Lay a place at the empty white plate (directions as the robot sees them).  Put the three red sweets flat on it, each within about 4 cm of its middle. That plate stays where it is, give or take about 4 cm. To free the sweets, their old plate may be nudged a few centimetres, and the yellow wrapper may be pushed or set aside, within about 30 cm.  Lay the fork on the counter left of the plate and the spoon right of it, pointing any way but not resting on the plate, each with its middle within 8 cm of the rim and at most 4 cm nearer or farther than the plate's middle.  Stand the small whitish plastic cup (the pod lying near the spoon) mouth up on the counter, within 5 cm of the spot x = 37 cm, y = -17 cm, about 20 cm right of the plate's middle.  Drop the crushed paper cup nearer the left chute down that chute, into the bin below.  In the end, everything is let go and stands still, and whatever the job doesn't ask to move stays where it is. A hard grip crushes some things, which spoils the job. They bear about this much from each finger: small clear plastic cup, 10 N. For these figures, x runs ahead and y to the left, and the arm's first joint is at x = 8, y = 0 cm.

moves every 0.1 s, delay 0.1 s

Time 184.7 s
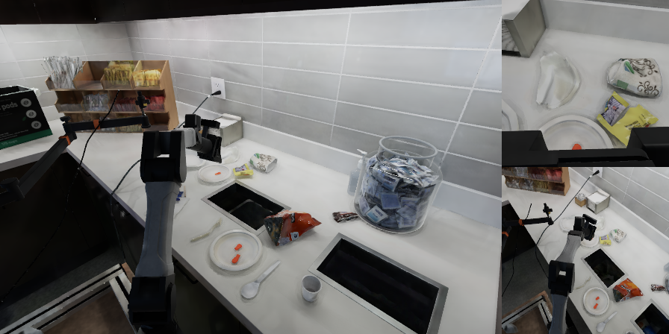C530 R462628474547554570585494448029

R496527488491501500500
R496524490492501500500
R496524490492501500500
R496524490492501500500
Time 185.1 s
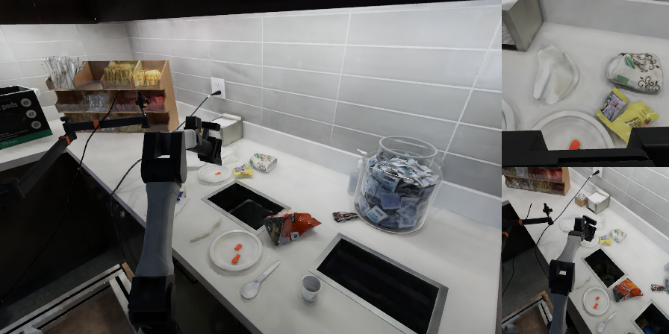C530 R462630473547556569585493447029

R496523490492501500500
R497519492494501500500
R499511495496500500500
R501503498
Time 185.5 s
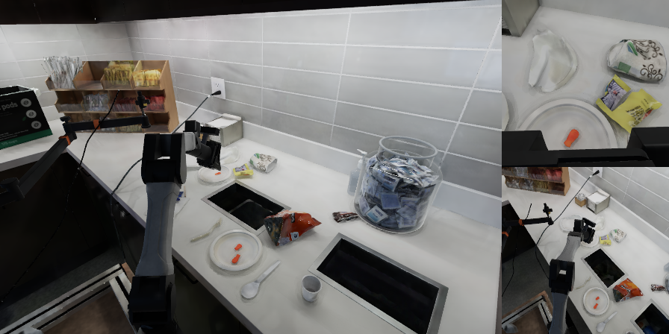C530 R460635471547560565585490448029

R501498500
R501497501
R501497501
R501497501
R501497501
R501497501
R501498501
R501498501
R501498501
R500498501
R500498501
R500498501
R500498501
R500498501
R500498501
R499497511506500500500
R499496522512500500500
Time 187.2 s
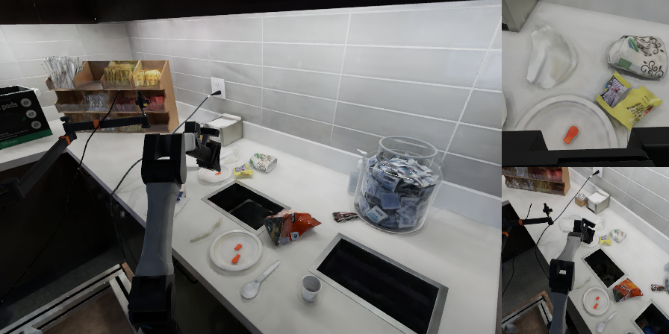C530 R460636470547560564585489448029

R499501531516500501500
R500510536518500501500
R501526528512500500505
R500538519505500500505
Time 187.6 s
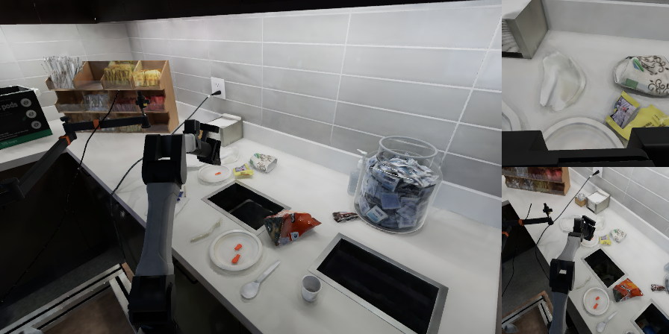C530 R460633479547549573585498447030

R500541508499500500500
R500536503
R500528501497500500500
R500524501
